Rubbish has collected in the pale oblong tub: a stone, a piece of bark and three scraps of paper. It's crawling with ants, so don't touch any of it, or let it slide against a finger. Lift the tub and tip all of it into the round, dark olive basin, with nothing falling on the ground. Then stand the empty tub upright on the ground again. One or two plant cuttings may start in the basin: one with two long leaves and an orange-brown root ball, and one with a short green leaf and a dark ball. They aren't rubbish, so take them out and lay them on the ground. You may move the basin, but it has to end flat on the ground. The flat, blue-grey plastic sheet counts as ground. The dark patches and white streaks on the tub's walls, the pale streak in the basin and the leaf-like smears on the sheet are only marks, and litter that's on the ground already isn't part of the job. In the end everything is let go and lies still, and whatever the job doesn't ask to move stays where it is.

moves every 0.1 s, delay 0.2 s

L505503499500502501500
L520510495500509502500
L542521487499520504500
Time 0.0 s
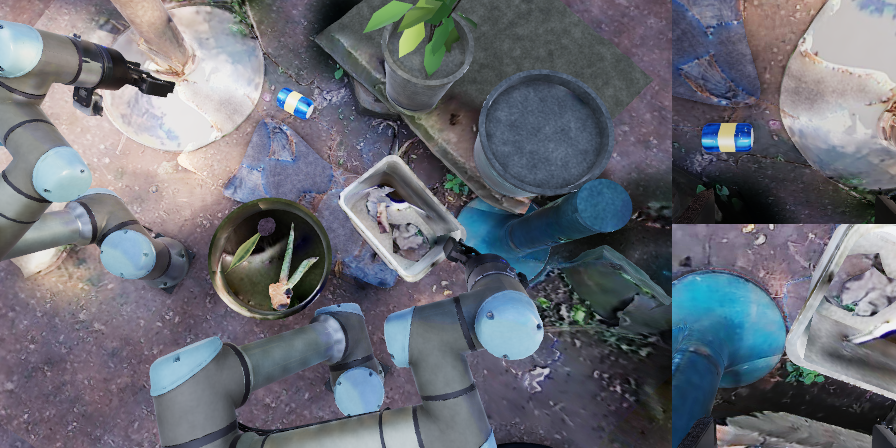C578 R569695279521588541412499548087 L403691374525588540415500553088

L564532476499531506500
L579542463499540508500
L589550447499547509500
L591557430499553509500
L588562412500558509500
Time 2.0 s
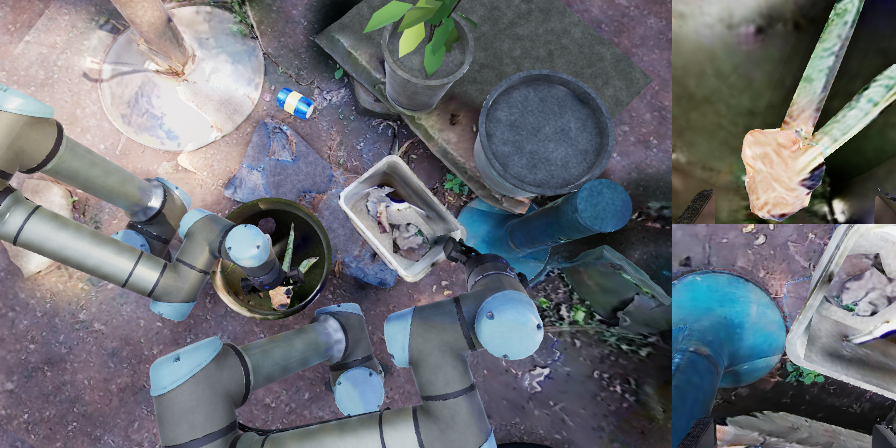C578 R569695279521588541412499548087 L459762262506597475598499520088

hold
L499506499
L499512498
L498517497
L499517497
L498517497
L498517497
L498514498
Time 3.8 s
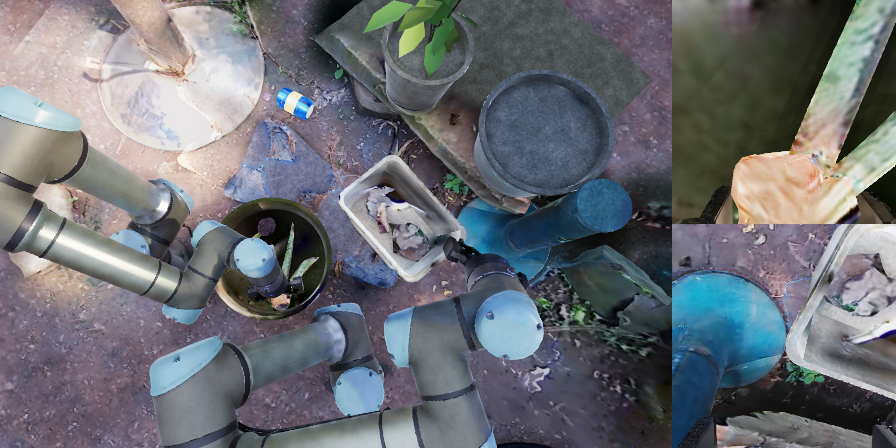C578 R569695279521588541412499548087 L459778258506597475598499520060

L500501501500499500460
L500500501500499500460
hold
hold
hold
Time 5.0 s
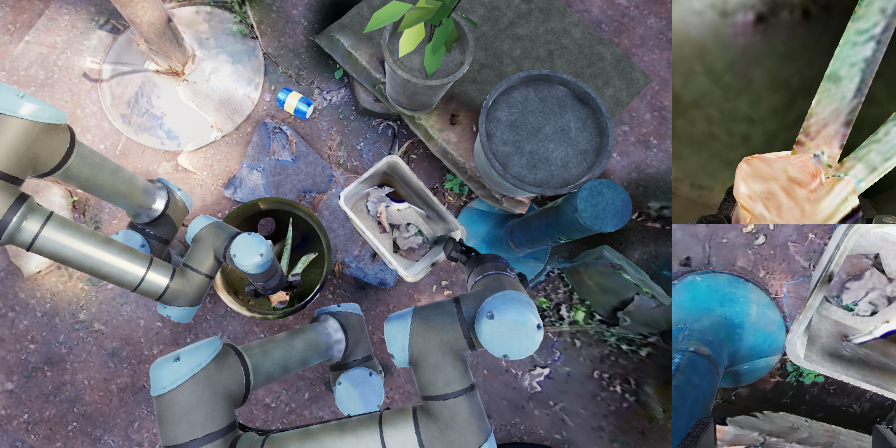C578 R569695279521588541412499548087 L459768261506597476598499521059

L512452540
L512453542
L513457545
L513458546
L514460547
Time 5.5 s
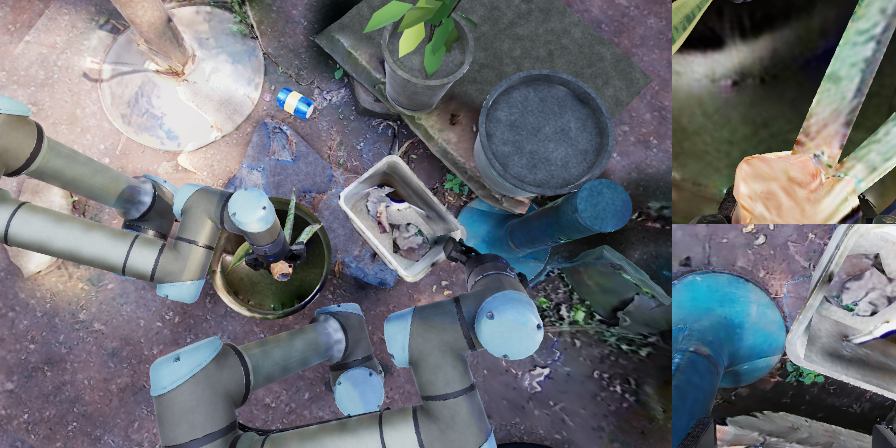C578 R569695279521588541412499548087 L464746278506597476598499521059

L514461547
L514463548
L514464549
L512470542
L511475535
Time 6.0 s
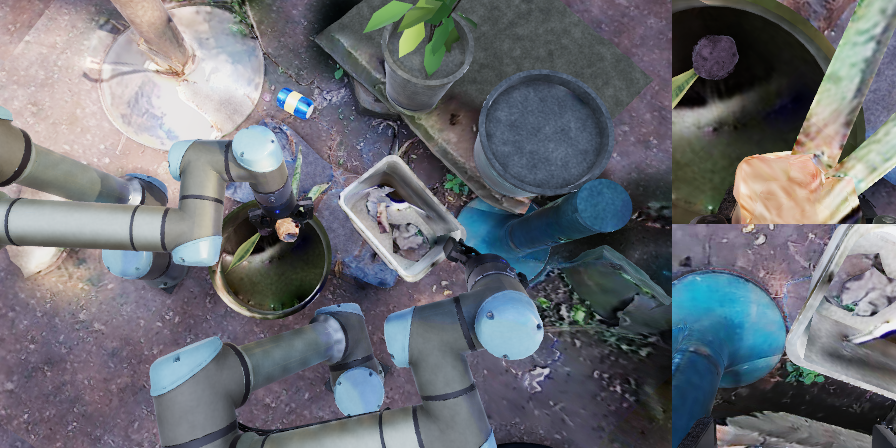C578 R569695279521588541412499548087 L470729300506597475598499521059

L506487518
L503494508
hold
hold
hold
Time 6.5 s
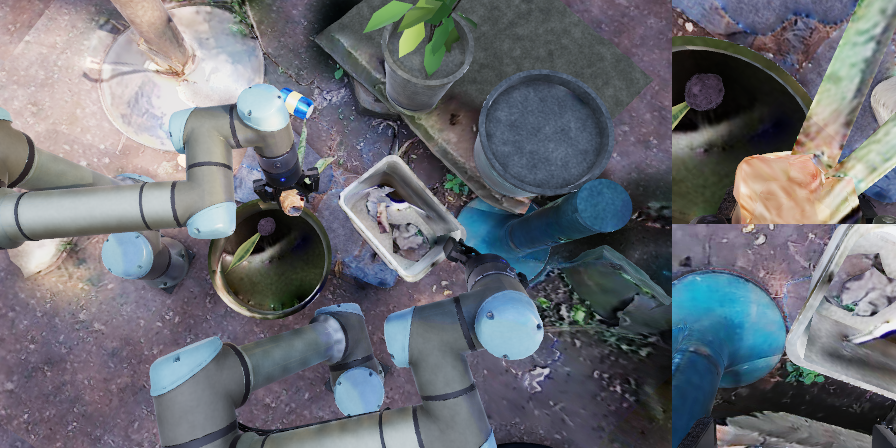C578 R569695279521588541412499548087 L473721311506597475598499521059

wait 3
L504507503
L513525512
L523552525
L527578537
L524596545
L516605549
L505604548
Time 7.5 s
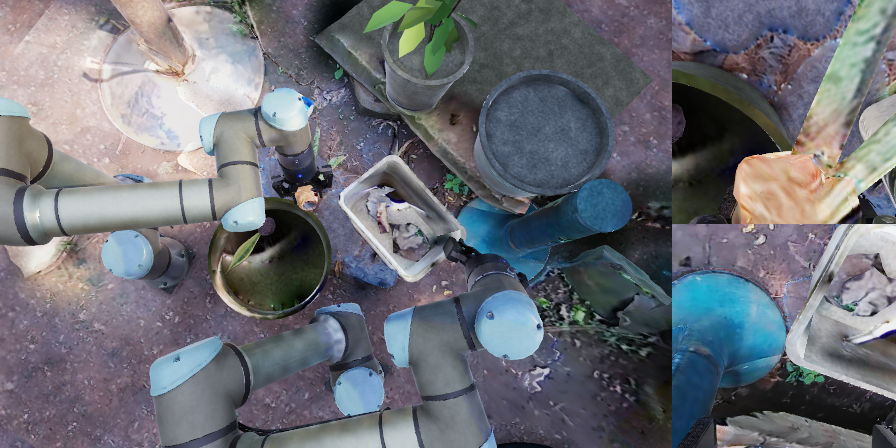C578 R569695279521588541412499548087 L482745322507597475598498520059

L496595542
L490576533
L491550521
L495523510
L499506503
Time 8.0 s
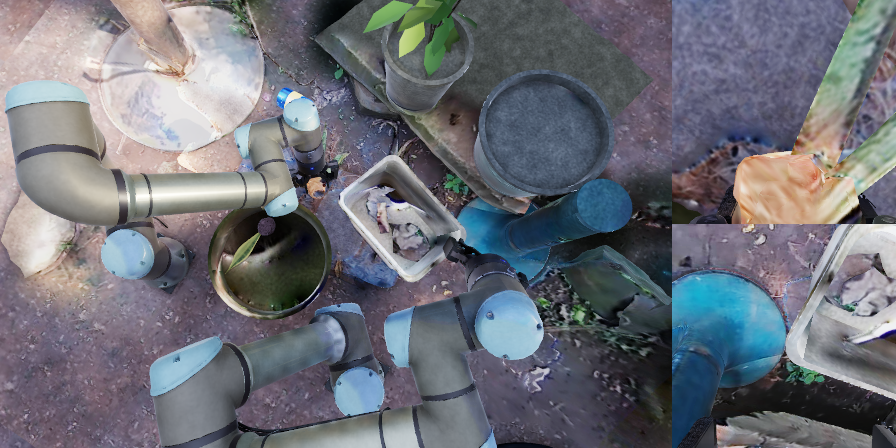C578 R569695279521588541412499548087 L482781338507597475598499520059

hold
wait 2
L499507501
L499513501
L499518500
L500515500
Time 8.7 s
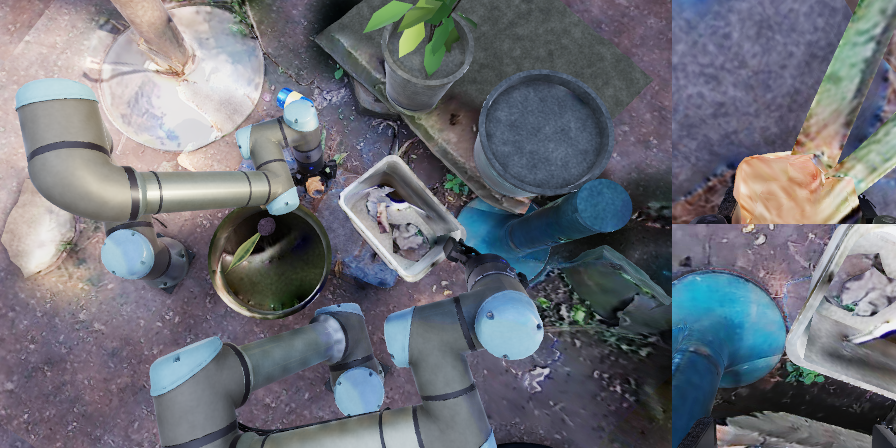C578 R569695279521588541412499548087 L482786340506597475598499520059

L500509500500500500524
L500503500500500500524
L499501500500500500524
L499501500500500500519
L499501500500500500506
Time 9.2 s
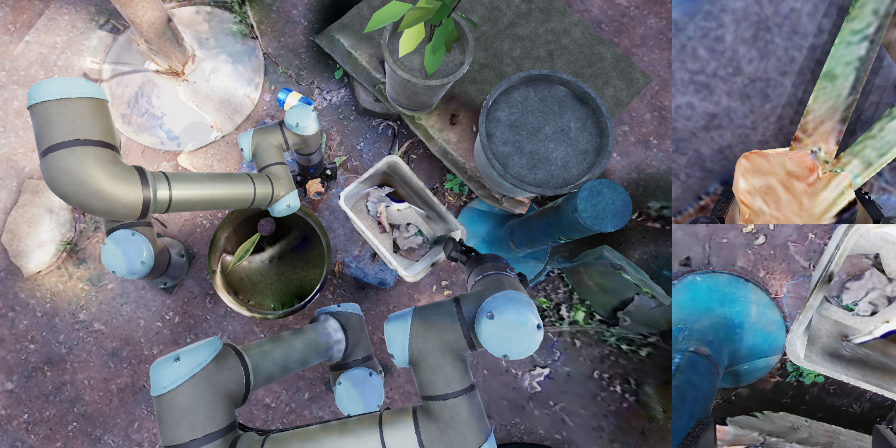C578 R569695279521588541412499548087 L482790340507597475598499520077

hold
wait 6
L500485500
L500471500
L500448499
L499439497
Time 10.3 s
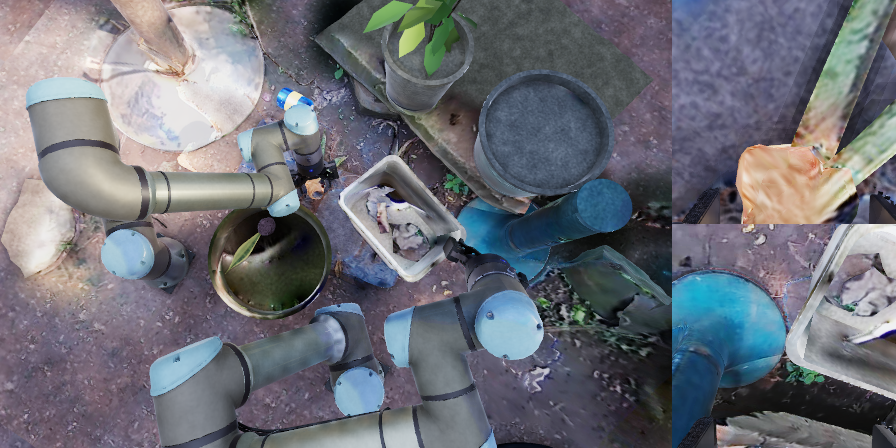C578 R569695279521588541412499548087 L481788340506597475598499520083

L496431495
L495432493
L491433489
L489434486
L487445485
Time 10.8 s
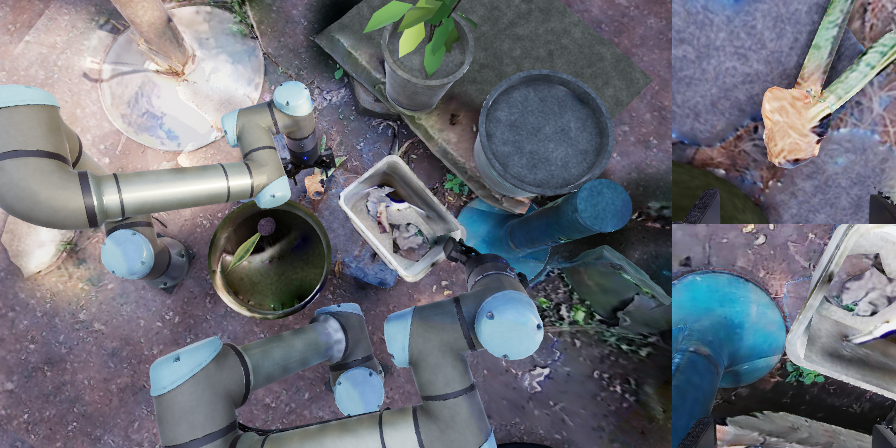C578 R569695279521588541412499548087 L479758338506597475598499520083

L488454485
L492476490
L497488495
hold
hold
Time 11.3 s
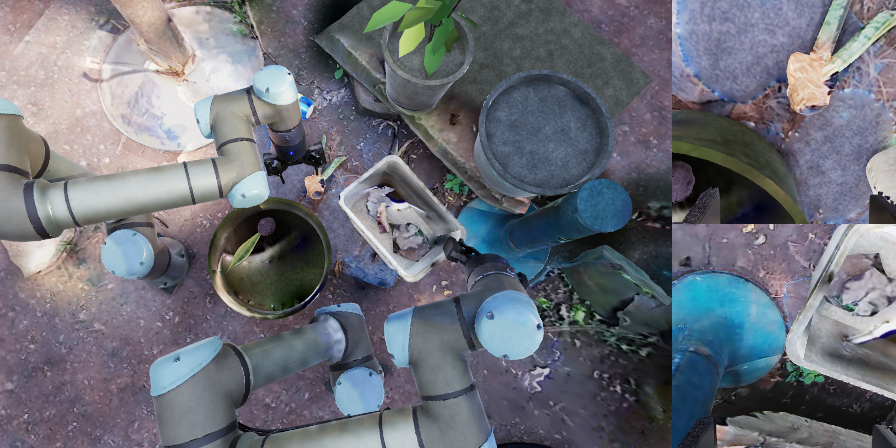C578 R569695279521588541412499548087 L474741333506597475598499520083

L498502494501501501500
L491510478504505504500
L479521458510509508500
L467530444516513510500
L458534442520516509500
L454535449523518507500
L457533461523518504500
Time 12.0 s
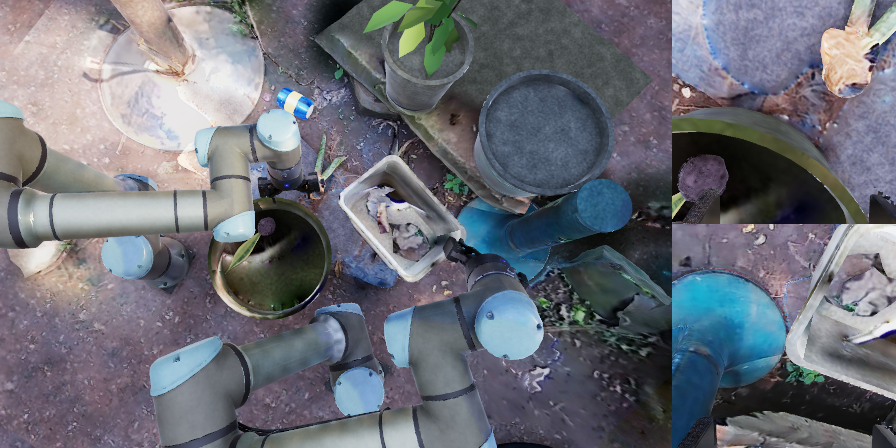C578 R569695279521588541412499548087 L466749318495599489599506509083

L463529473522517501500
L473522484517514499500
L483514491511510498500
L493506497505504499500
L498502499
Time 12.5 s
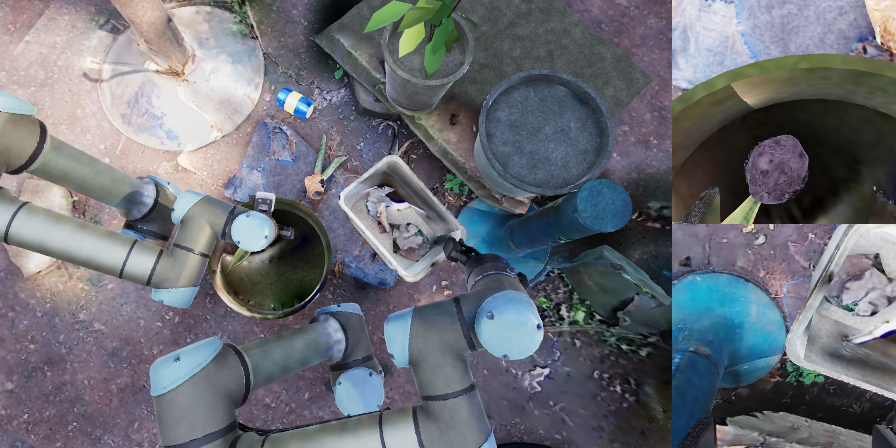C578 R569695279521588541412499548087 L450762304492597522598511486083

hold
hold
hold
L499505503500500500487
L498510505500500500487
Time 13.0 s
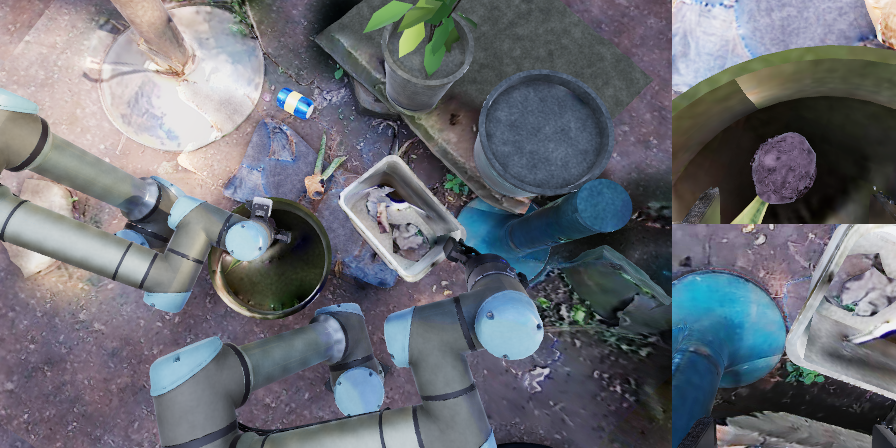C578 R569695279521588541412499548087 L448763303493597525598511484083

L497514508500500500487
L496514507
L496515508
L496514507
L498515506
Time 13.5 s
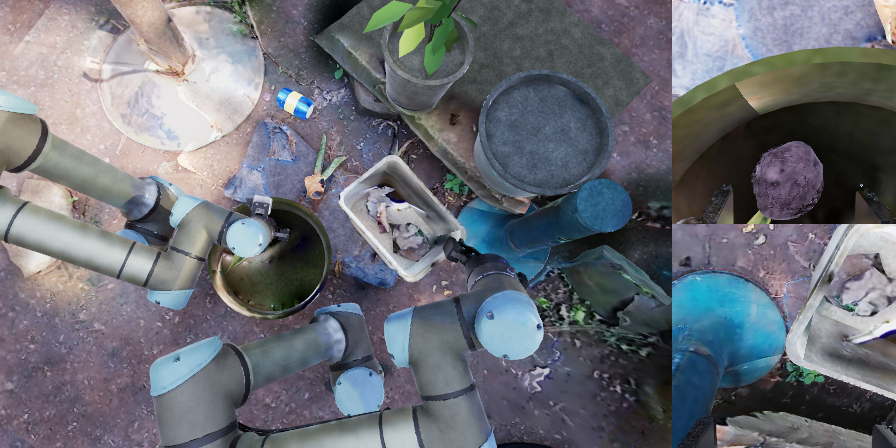C578 R569695279521588541412499548087 L447768306494597525598511484070

L498515505
L499517505
L498516505
L499515504
L499509502500500500460
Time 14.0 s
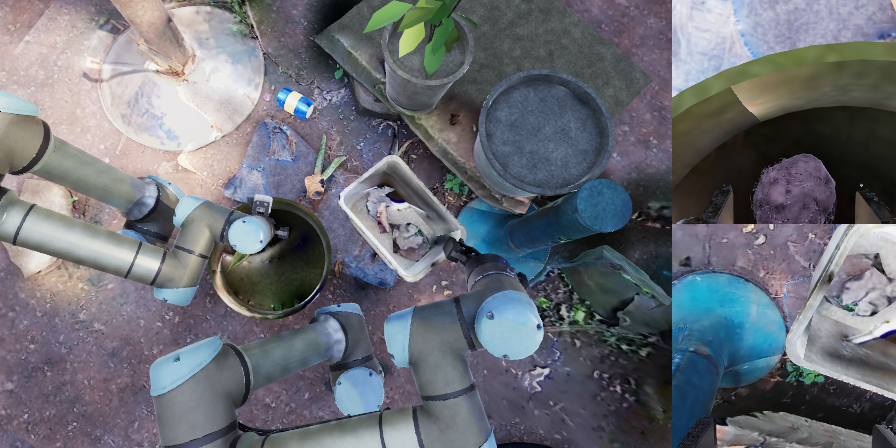C578 R569695279521588541412499548087 L447775308494597525598511484070

L500503501500500500460
L500500500500500500460
L499500500500500500460
L500500500500500500460
L500500500500500500460
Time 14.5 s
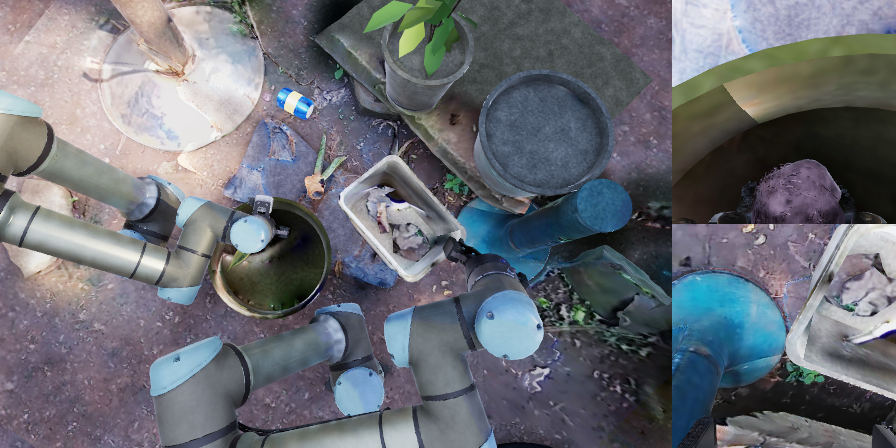C578 R569695279521588541412499548087 L446778309494597525598511484043

L500500500500500500460
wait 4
L498487503
L497474505
L491457515
L487451523
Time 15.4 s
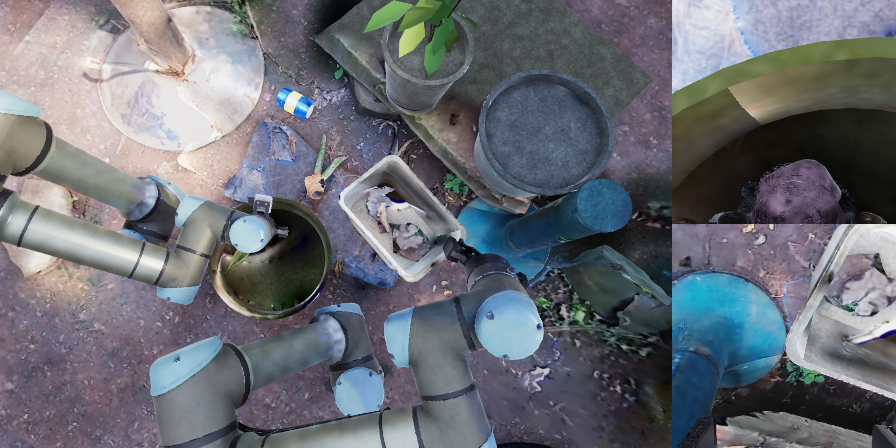C578 R569695279521588541412499548087 L446774310494597525598511484043

L480449533
L478452536
L475457540
L475458541
L474461543
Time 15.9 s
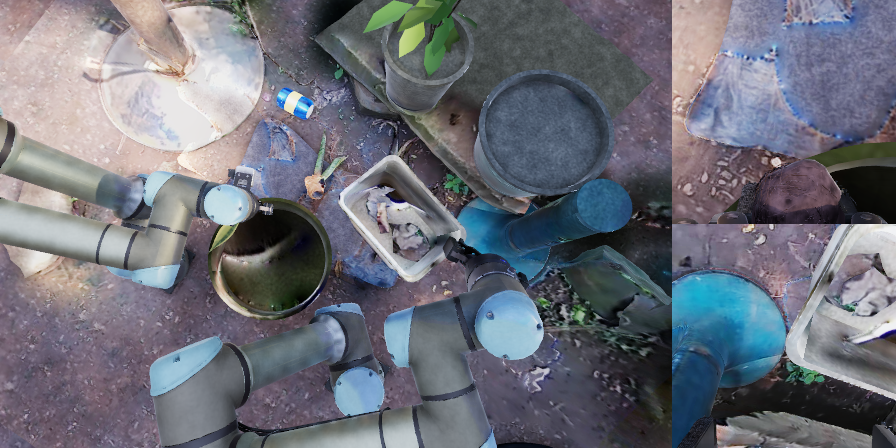C578 R569695279521588541412499548087 L438752323494597525598511484043

L474462544
L477470538
L481475532
L489487517
L495494508
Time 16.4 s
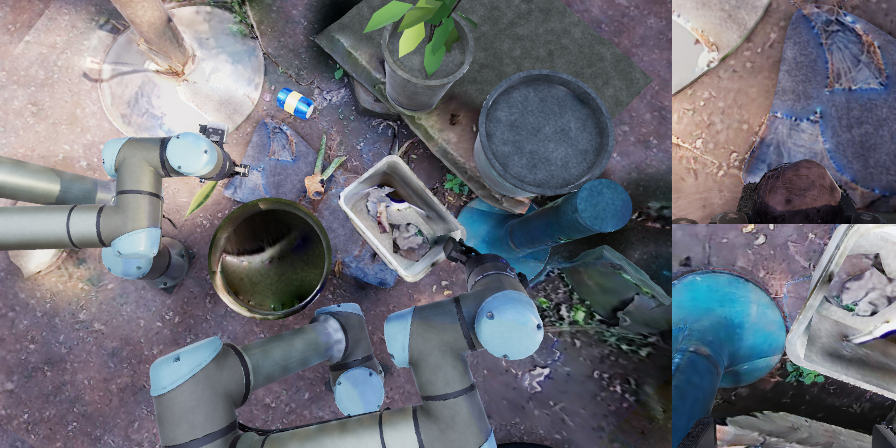C578 R569695279521588541412499548087 L428738339494597525598510484043

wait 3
L501504501
L504516504
L507532508
L508548512
L505559515
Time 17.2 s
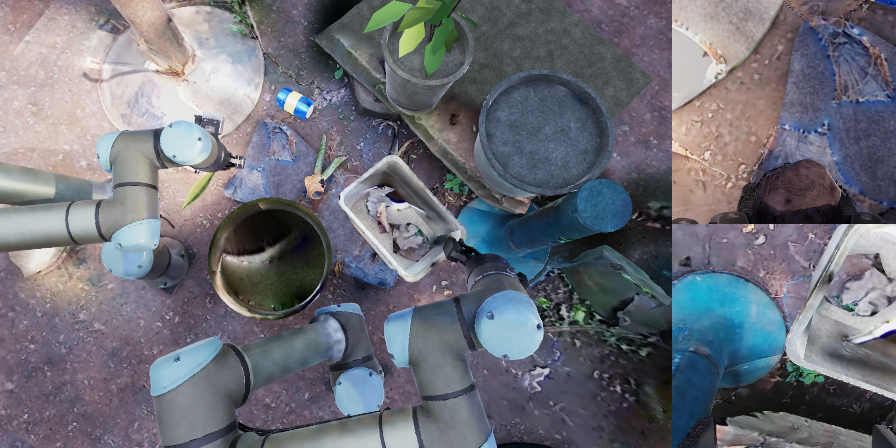C578 R569695279521588541412499548087 L427739343494597525598510484043

L499566516
L492568516
L486566515
L481560513
L479550510
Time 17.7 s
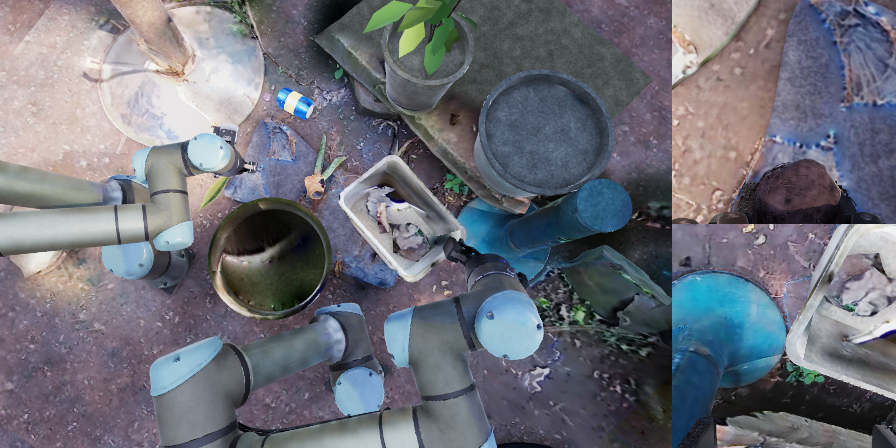C578 R569695279521588541412499548087 L427766350494597525598510484042

L481537507
L487523504
L493510502
L498503500
hold
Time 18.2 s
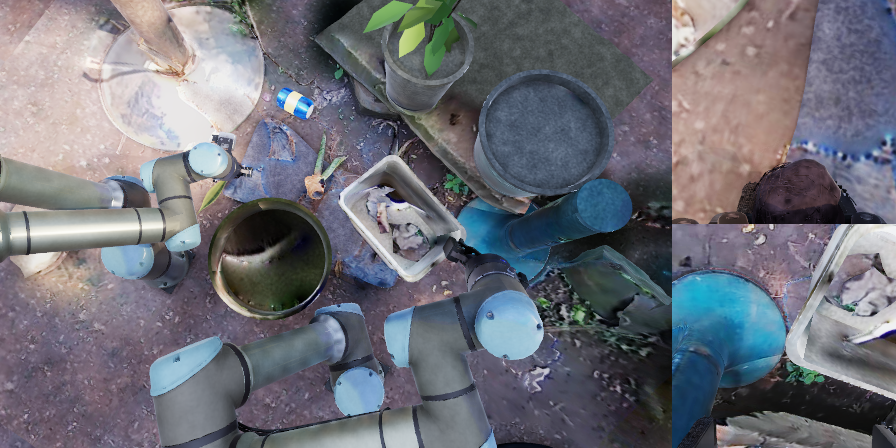C578 R569695279521588541412499548087 L419784353494597525598511484042

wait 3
L500506500
L500512500
L500517500
L500515500
L500509500500500500524
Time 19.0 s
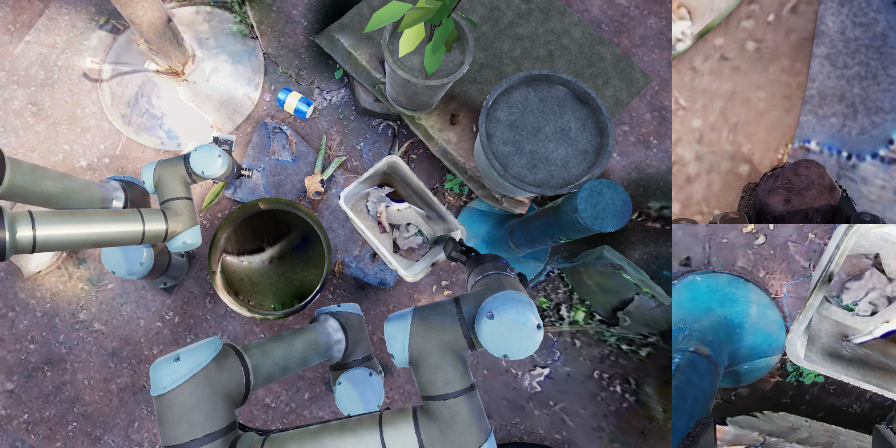C578 R569695279521588541412499548087 L419787353494597525598510484042

L500503500500500500524
L500500500500500500524
L500500500500500500518
L500500500500500500506
hold
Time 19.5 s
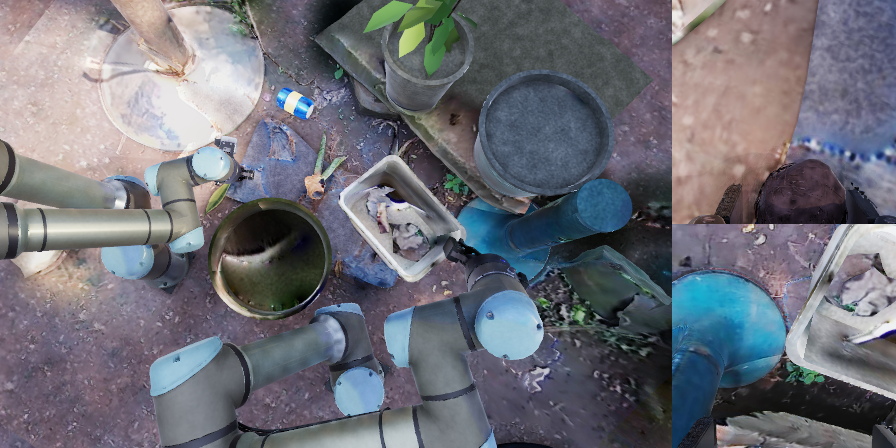C578 R569695279521588541412499548087 L419790353494597525598510484063

hold
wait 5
L500486500500500500521
L500472500500500500521
L500451501500500500521
L499443502500500500508
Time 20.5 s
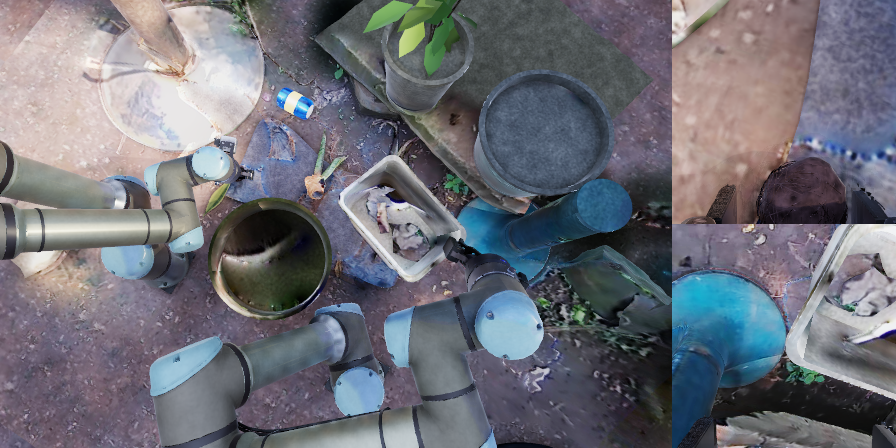C578 R569695279521588541412499548087 L419788353493597525598511484073

L497435503
L496436503
L494436504
L493436506
L490436508
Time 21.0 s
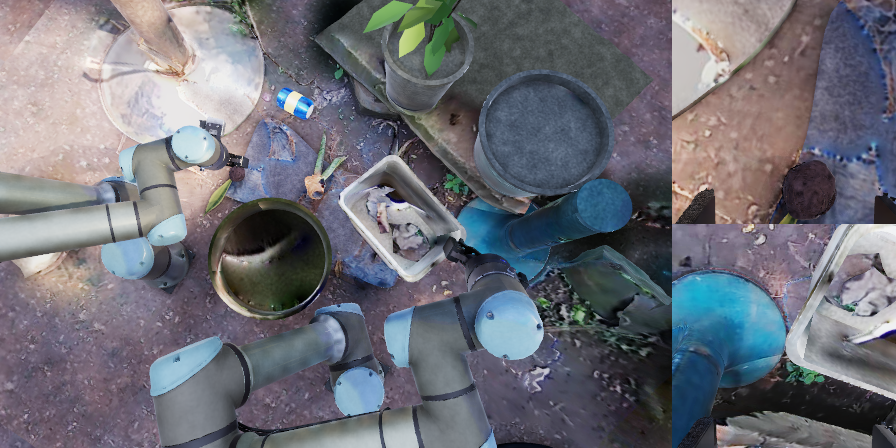C578 R569695279521588541412499548087 L418759354493597525598511484087

L489436508
L486437509
L485438511
L481440513
L479441515
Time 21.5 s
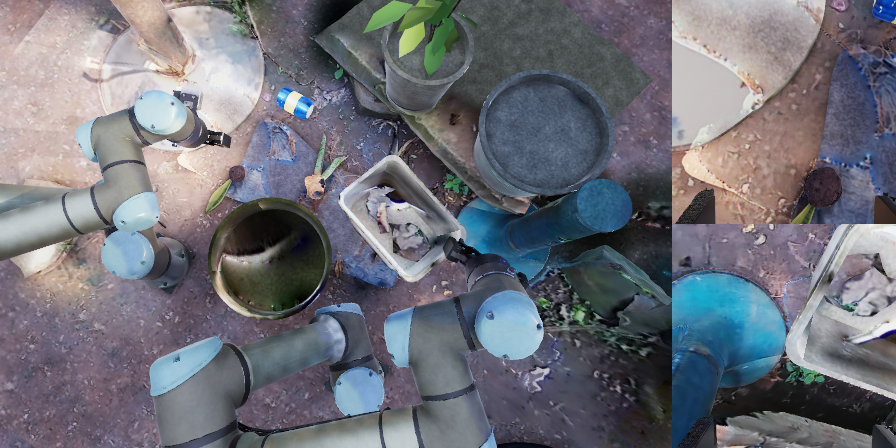C578 R569695279521588541412499548087 L413733357493597525598511484087

L475443517
L474444519
L475455517
L478464515
L487482509
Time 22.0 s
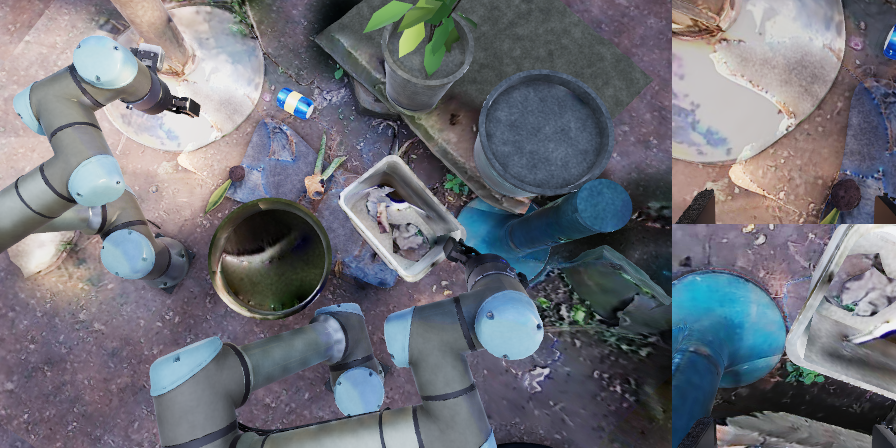C578 R569695279521588541412499548087 L402705366494597525598511484087

L494492504
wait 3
R499501501
R498502504499501502500
R496505510498502503500
R493507516497503505500
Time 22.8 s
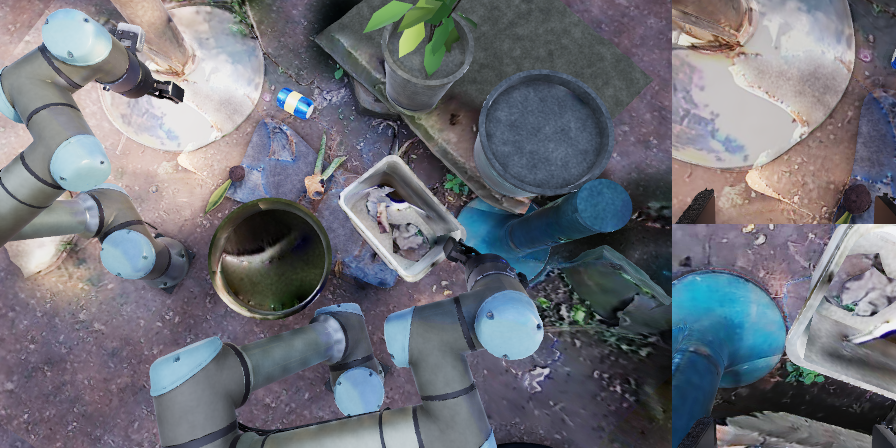C578 R569695279521589541412499548087 L399701368494597525598511484087

R490509521496504505500
R487511526495505506500
R484513531493506506500
R480515536493507505500
R476516540492508504500
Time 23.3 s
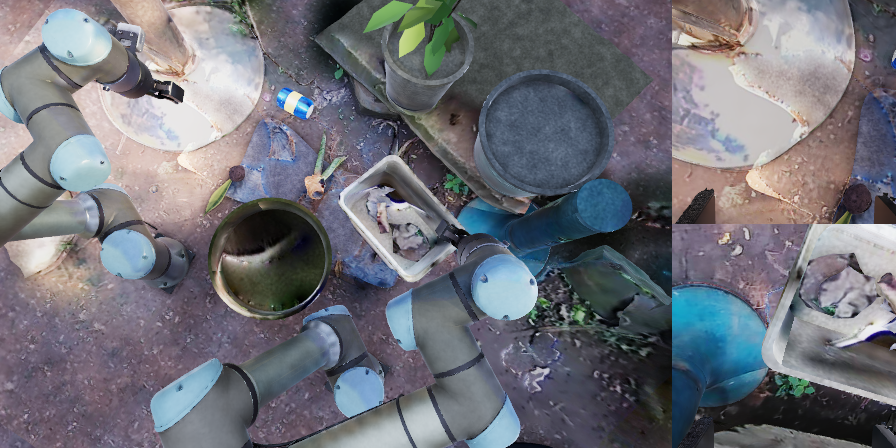C578 R565699287516592535416495553087 L399701368494597525598511484087

R471517543493508502500
R466518545493508501500
R461519547494508499500
R457519547495508497500
R454519546496508496500
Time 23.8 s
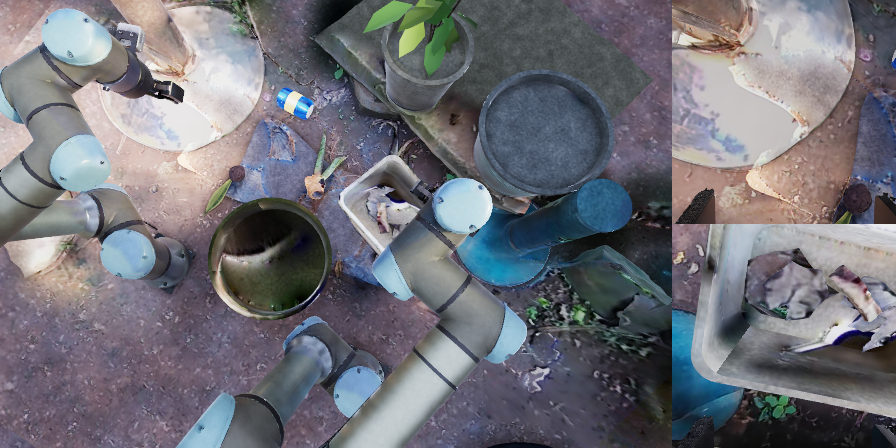C578 R551708308516597521424499565087 L399701368494597525598511484087

R451518542497507495500
R450517539498507495500
R451515534500506494500
R455513529501505494500
R461511522502504495500
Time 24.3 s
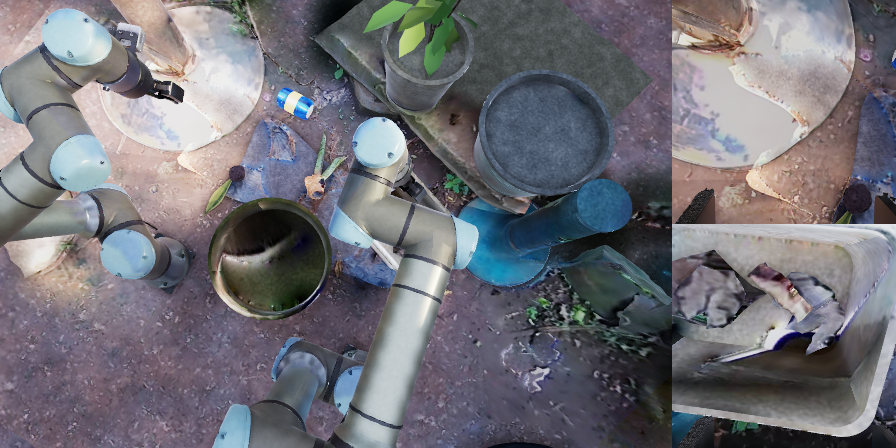C578 R531716325524596514431507572087 L399701368494597525598511484087

R470508516501503497500
R481505510
R492502505
R498501501
hold
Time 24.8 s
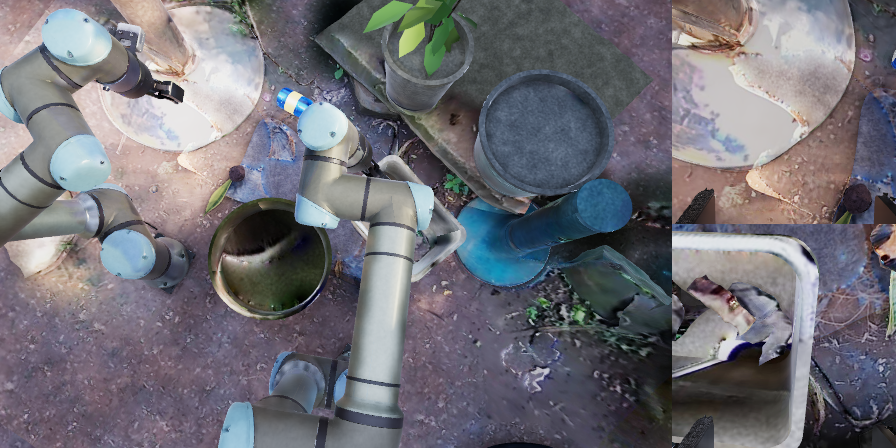C578 R517720333530594514435509576087 L399701368494597525598511484087

hold
hold
R499506500500500500460
R499512500499501501460
R498517500498501503460
R498517500498502504463
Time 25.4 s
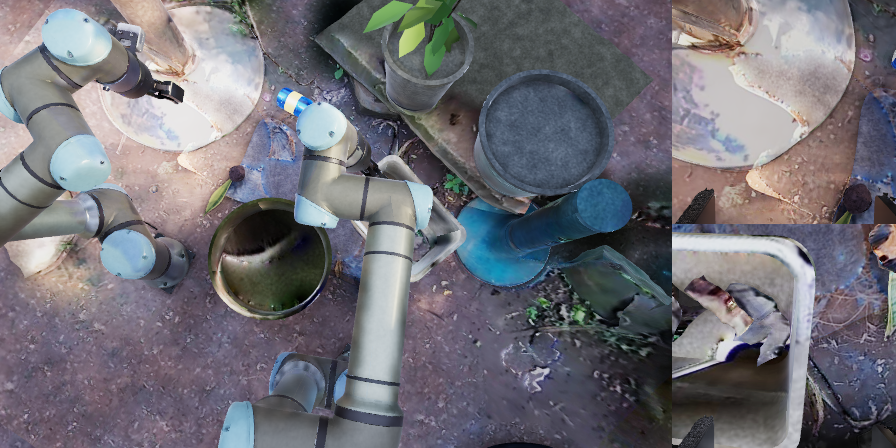C578 R517721333530594514435509576071 L399701368494597525598511484087

R499517500498501503478
R499517500498501503487
R499518500498501503500
R499513500498501502500
R500512500
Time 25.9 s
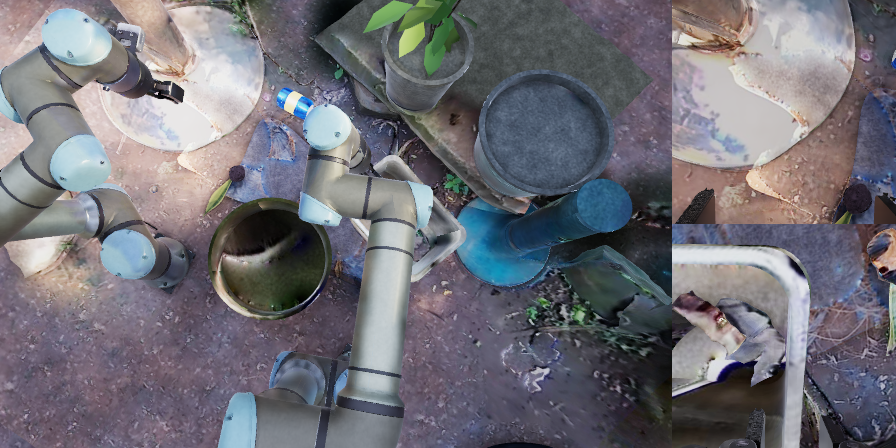C578 R516729333525596511436508577034 L399701368494597525598511484087

R501513500
R501516499
R501518498
R501517498
R501518499
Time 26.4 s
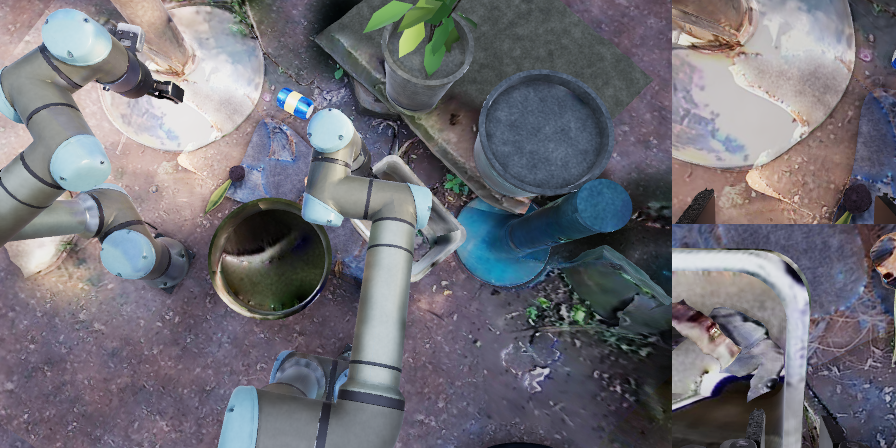C578 R516734333525596510437509577034 L399701368494597525598511484087

R501517499
R501517499
R501517498
R501517499
R501518499
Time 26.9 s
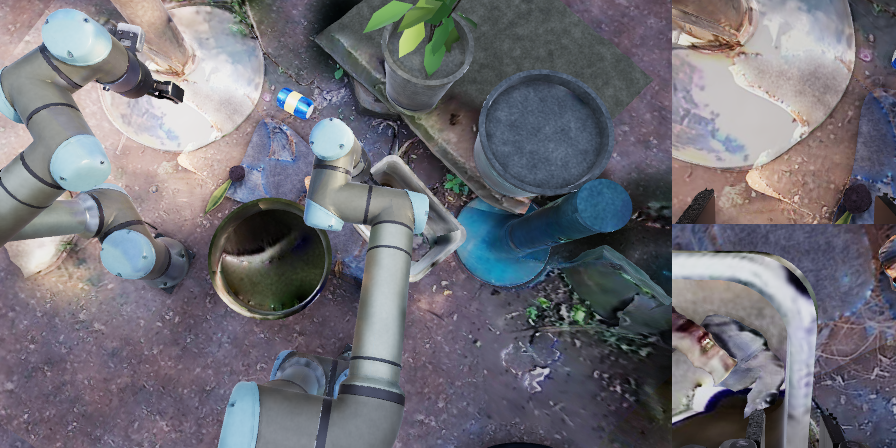C578 R516742332525596510437509577034 L399701368494597525598511484087

R501517499
R501516499
R501509499500500501466
R500504500500500501466
R500500500500500500467
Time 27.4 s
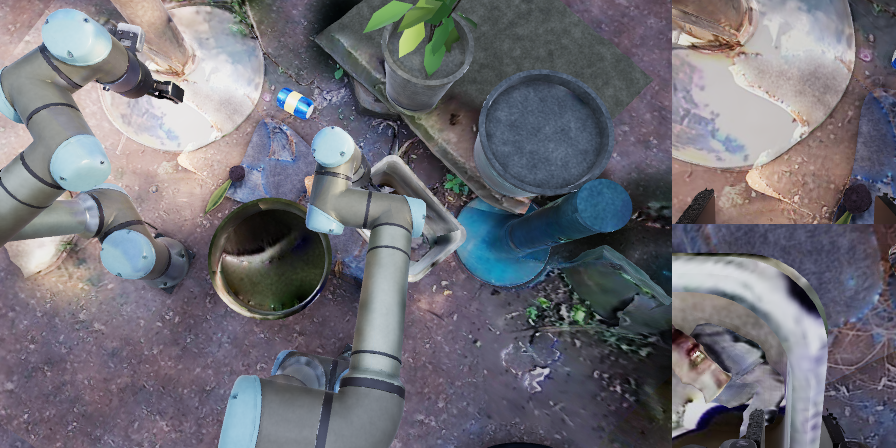C578 R517749332525596509437509577034 L399701368494597525598511484087

R500500500500500500482
R500500499500500500488
R500500500500500500488
R500500500500500500488
hold
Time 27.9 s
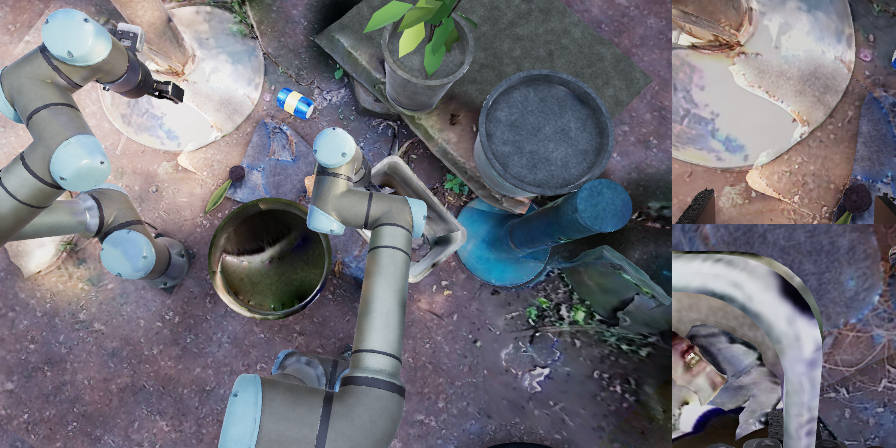C578 R517749332524597510437508577013 L399701368494597525598511484087

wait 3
R500489500
R500478499
R504458495500498500490
R509446490501496499486
R511440479501489500485
R510442471501484500483
